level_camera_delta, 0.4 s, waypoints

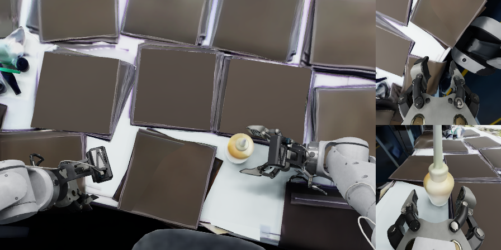R 134 1224 196, -96 24 15, 16 0 99, 98. L -218 1145 104, 40 91 14, 32 0 -95, 48. Camera 1284, 0 98 21, 100 0 0

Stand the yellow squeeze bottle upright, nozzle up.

R553445492500500499502 L500500500500500500501
